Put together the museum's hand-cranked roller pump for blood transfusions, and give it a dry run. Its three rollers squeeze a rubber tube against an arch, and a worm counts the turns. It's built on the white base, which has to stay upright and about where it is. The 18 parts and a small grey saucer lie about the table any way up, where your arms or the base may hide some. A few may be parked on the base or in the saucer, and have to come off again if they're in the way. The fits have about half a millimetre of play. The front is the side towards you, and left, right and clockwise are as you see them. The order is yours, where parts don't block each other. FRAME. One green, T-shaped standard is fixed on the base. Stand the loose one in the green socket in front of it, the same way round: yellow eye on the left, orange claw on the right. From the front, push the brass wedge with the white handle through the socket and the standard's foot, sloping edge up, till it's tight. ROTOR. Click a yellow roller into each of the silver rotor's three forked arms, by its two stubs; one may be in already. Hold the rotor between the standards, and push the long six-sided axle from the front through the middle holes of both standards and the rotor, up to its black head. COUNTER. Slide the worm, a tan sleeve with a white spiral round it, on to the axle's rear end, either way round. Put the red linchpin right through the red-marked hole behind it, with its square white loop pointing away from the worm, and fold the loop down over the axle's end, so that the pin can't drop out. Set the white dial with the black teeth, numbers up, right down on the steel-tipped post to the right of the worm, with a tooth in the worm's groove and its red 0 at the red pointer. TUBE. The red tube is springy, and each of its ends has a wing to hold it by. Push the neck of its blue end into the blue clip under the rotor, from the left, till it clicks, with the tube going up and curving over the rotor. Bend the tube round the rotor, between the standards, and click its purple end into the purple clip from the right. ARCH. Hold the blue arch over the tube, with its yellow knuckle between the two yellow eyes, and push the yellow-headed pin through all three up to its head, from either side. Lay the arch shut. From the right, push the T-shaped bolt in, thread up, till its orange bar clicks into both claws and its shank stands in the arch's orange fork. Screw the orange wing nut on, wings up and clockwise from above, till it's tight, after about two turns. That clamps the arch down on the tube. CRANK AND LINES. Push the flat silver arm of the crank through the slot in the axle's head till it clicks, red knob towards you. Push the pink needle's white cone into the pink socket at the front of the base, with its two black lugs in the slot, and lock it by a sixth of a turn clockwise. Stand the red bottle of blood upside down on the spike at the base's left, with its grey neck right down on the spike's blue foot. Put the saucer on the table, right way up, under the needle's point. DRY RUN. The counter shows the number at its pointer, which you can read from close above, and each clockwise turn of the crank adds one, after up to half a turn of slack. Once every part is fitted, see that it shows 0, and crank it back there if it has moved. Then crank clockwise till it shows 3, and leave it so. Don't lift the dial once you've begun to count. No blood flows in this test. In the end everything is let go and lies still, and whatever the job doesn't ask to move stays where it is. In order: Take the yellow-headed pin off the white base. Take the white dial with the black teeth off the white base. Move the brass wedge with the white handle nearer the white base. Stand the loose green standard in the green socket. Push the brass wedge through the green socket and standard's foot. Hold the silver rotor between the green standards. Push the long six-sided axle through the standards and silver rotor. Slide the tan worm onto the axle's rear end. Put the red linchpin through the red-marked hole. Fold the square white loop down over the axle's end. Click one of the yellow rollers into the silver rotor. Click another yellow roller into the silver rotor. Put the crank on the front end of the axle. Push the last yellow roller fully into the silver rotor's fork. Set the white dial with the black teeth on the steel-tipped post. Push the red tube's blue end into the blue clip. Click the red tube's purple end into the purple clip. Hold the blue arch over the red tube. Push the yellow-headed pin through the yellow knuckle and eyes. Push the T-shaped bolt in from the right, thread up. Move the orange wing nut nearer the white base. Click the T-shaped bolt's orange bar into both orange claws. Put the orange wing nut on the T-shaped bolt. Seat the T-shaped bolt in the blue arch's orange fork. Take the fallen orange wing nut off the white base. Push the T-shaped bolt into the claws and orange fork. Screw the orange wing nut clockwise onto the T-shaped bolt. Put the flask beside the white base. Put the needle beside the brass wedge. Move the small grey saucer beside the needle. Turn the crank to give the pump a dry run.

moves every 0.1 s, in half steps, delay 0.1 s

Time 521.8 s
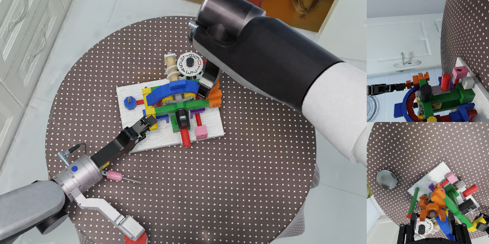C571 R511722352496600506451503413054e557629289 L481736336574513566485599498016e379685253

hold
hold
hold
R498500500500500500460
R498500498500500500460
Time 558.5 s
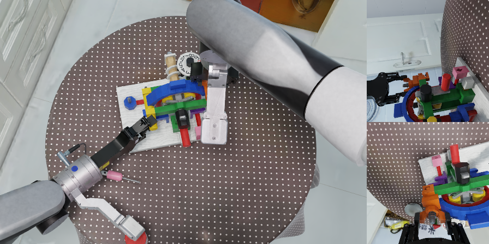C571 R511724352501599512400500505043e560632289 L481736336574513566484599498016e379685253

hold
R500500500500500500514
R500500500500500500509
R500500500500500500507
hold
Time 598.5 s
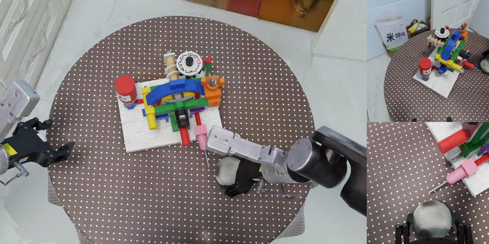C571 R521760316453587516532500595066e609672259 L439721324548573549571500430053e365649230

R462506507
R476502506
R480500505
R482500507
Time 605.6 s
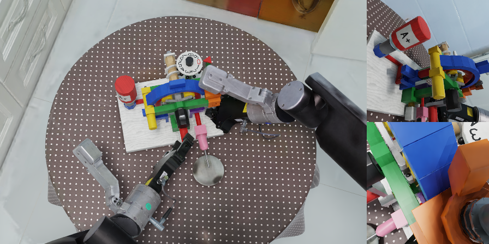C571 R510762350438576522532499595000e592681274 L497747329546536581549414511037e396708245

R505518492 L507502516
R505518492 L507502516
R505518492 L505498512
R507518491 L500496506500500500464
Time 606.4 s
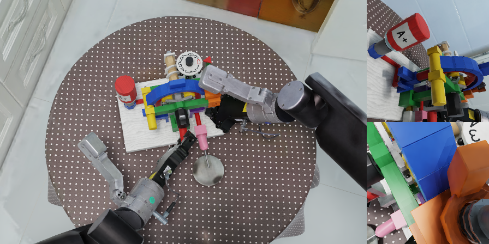C571 R510762350438575522532499595000e591682274 L498747332546536581549414510017e397709247

R507520489 L498498502500500500484
R507520489
R507520489
R507520489
R507520489
R507520489 L482494501
R507520489 L466488500
R507520489 L460480499
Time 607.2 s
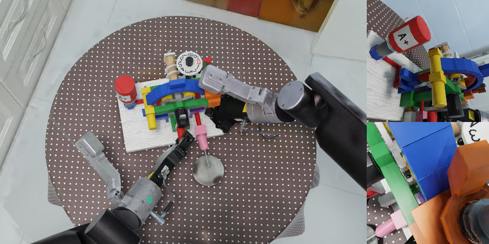C571 R510762350438575522532499595000e591682274 L496747332546536581549414510017e396708247

R507520489 L462476497
R507520489 L470468496
R507520489 L474464496
R507520489 L484460497
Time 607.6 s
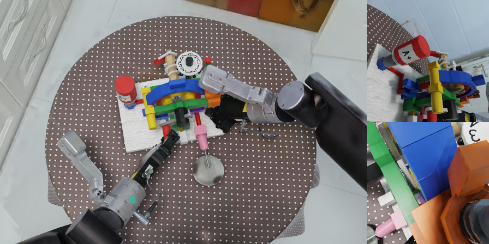C571 R510762350438575522532499595000e591682274 L489742331546536581549414510017e389703245

R507520489 L490458499
R507520489 L502456502
R507520489 L508456503e504504500
R507520489 L518456507e512512503
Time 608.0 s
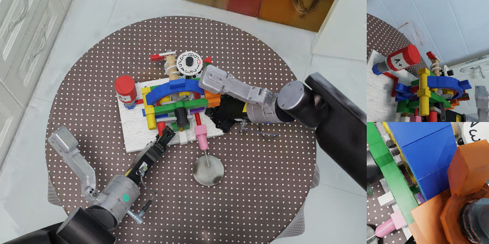C571 R510762350438575522532499595000e591682274 L488735330546537581550414511017e387700245

R507520489 L526460506
R507520489 L535466508
R507520489 L539470509
R507520489 L543482509
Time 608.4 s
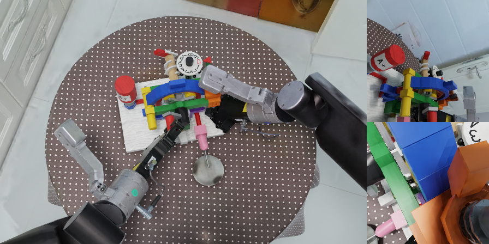C571 R510762350438575522532499595000e591682274 L493728332546537581550414511017e391703247

R507520489 L545492511
R507520489 L543504509
R507520489 L541512509
R507520489 L535522508
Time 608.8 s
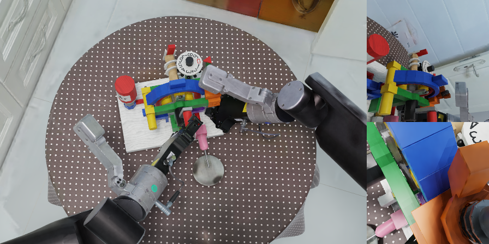C571 R510762350438575522532499595000e591682274 L501727333546536581549414510017e398707251

R507520489 L531528508
R507520489 L522536507
R507520489 L516540505
R507520489 L506542504e515516483
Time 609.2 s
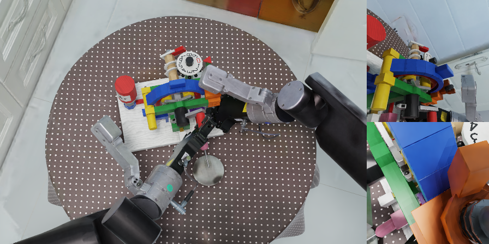C571 R510762350438575522532499595000e591682274 L507733334547536581549413510017e403710252

R507520489 L498544502e511514479
R507520489 L486544499
R507520489 L480542497
R507520489 L472536496
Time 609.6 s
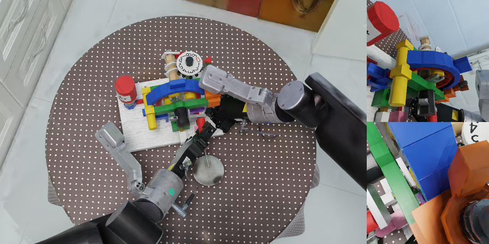C571 R510762350438575522532499595000e591682274 L507741334547535581549413510017e404712249

R507520489 L466532496
R507520489 L460524495
R507520489 L455516493
R507520489 L455504493
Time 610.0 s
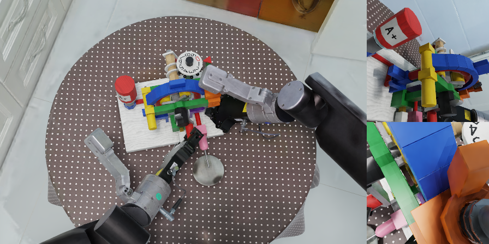C571 R510762350438575522532499595000e591682274 L500746333547536581549413510017e400711246

R507520489 L455498493
R507520489 L460486495
R507520489 L462480495
R507520489 L468472496e475484482
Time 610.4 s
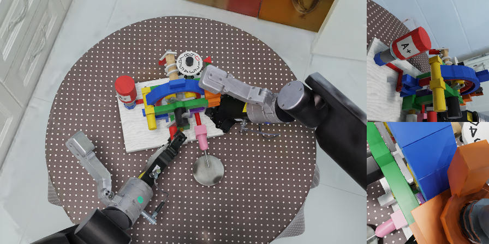C571 R510762350438575522532499595000e591682274 L493745331547536581549414510017e393707243

R507520489 L474466496e477486483
R507520489 L482462497
R507520489 L490458499
R507520489 L500456502
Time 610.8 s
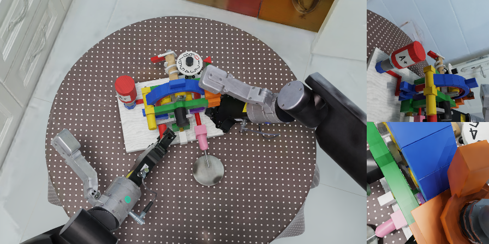C571 R510762350438575522532499595000e591682274 L488739331546536581549414510017e389704240

R507520489 L508454503
R507520489 L518458507
R507520489 L527460508
R507520489 L535464510
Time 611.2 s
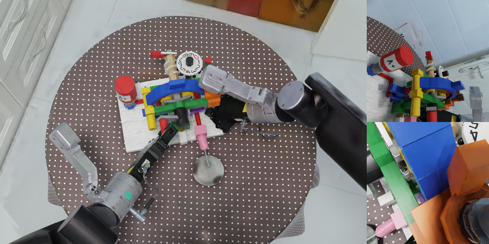C571 R510762350438575522532499595000e591682274 L489732331546537581550414511017e389703242

R507520489 L539470509
R507520489 L543480509
R507520489 L545490509
R507520489 L543502509e545528509
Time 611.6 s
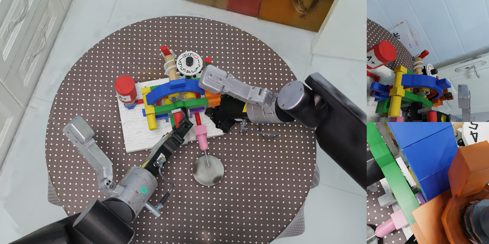C571 R510762350438575522532499595000e591682274 L497727333546536581550414511017e395707247

R507520489 L541512509e544528505
R507520489 L535522510
R507520489 L531528508
R507520489 L522536507
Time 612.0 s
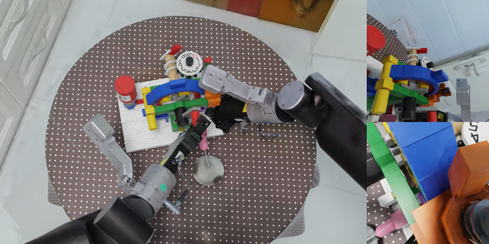C571 R510762350438575522532499595000e591682274 L505729334547536581549413510017e403712248

R507520489 L516540505
R507520489 L506544504
R507520489 L498546502
R507520489 L486544499
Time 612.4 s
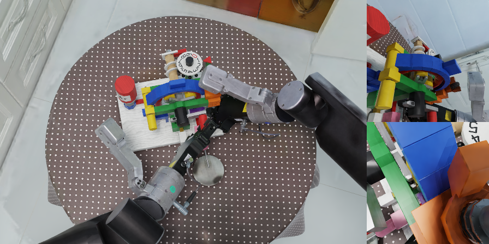C571 R510762350438575522532499595000e591682274 L508737335547536581549413510017e406714248

R507520489 L480542497
R507520489 L484528499
R507520489 L482520497
R507520489 L478518497
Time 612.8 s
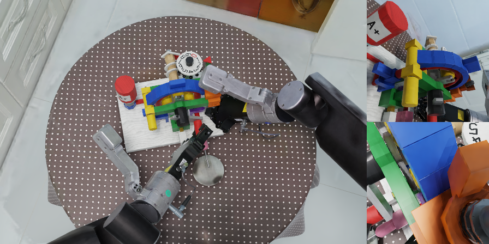C571 R510762350438575522532499595000e591682274 L506743334547536581549413510017e405714245

R507520489 L474520498
R507520489 L484512499e495502484
R507520489 L486506499e495502484
R507520489 L486504499
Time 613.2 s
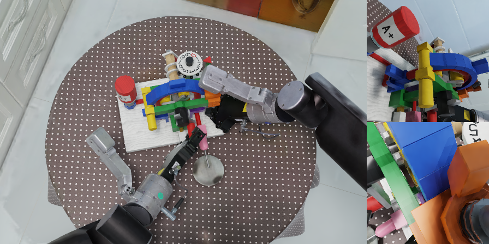C571 R510762350438575522532499595000e591682274 L502745333547536581549414510017e403713243

R507520489 L484504499
R507520489 L484502499
R507520489 L482502499
R507520489 L486502499
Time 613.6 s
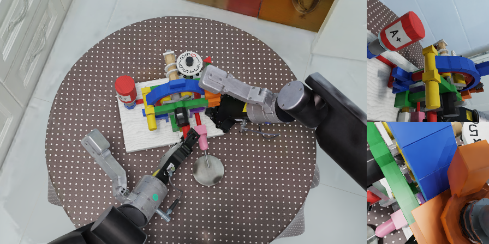C571 R510762350438575522532499595000e591682274 L500746333547536581549414510017e401713242

R507520489 L492500501
R507520489 L496500500
R507520489
R507520489
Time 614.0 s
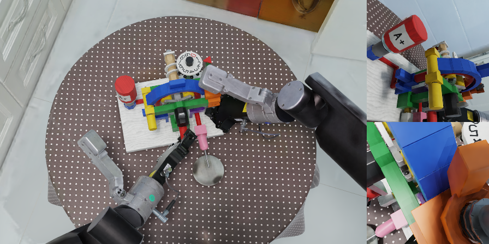C571 R510762350438575522532499595000e591682274 L498746333546536581549414510017e400712241

R507520489
R507520489
R507520489
R507520489
R507520489
R507520489
R507520489 L482498499
R507520489 L466496496
R507520489 L460488495
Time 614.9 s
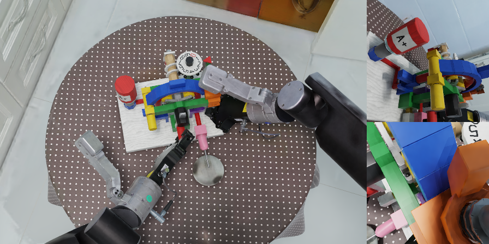C571 R510762350438575522532499595000e591682274 L496746332547536581549413510017e398711240

R507520489 L462482497
R507520489 L468474496
R507520489 L472468498
R507520489 L480462499
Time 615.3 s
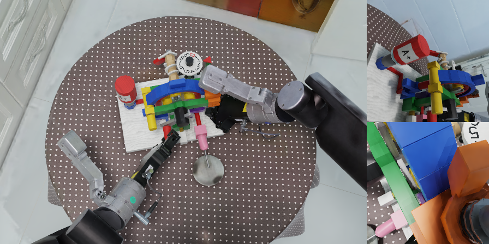C571 R510762350438575522532499595000e591682274 L490742331547536581549413510017e392707238

R507520489 L488458501
R507520489 L498456502
R507520489 L506456506e504504502
R507520489 L516458507e514510505
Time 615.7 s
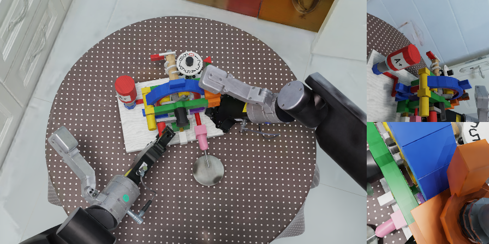C571 R510762350438575522532499595000e591682274 L488735330546537581550414511017e390705239

R507520489 L523458509
R507520489 L533464510
R507520489 L539468511
R507520489 L543478511
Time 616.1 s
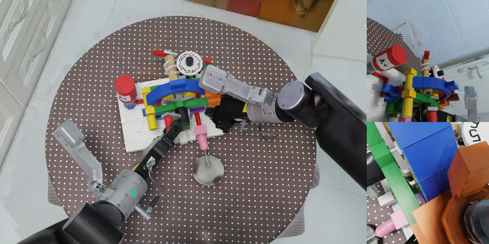C571 R510762350438575522532499595000e591682274 L493728332546537581550414511017e393707241

R507520489 L543488511
R507520489 L541502511
R507520489 L541510511
R507520489 L535520510
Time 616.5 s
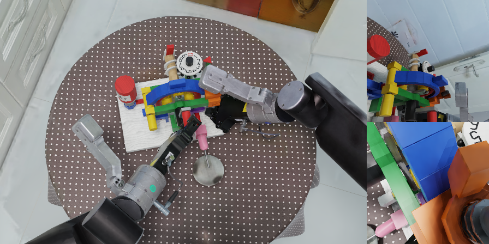C571 R510762350438575522532499595000e591682274 L501727333547536581549413510017e400711245

R507520489 L531526508
R507520489 L524536506
R507520489 L518540507e525516490
R507520489 L508544503e517512485
